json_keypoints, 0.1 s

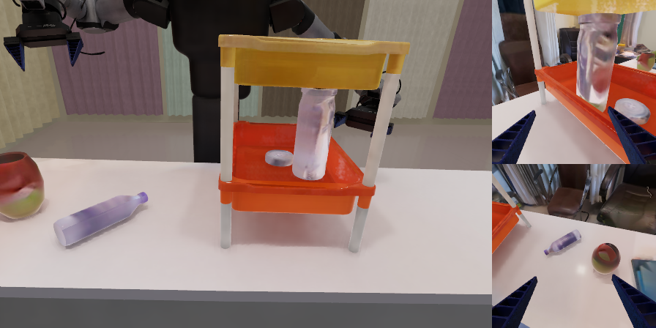R 335 -407 328, 72 34 -61, 35 -93 -11, 103. L 335 381 184, 78 -63 -3, -63 -78 5, 100. Camera 1118 51 412, -92 4 -40, 3 100 4
{"right": {"points": [249.2, -448.3, 400.7, 313.7, -350.0, 334.6, 356.9, -464.8, 321.2]}, "left": {"points": [241.2, 456.6, 188.2, 297.1, 334.7, 186.8, 372.1, 428.0, 181.4]}}

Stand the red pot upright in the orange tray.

{"right": {"points": [253.2, -455.6, 386.5, 328.0, -353.7, 339.2, 354.8, -467.1, 298.4]}, "left": {"points": [241.1, 456.5, 188.4, 297.0, 334.5, 186.8, 372.1, 428.2, 181.3]}}
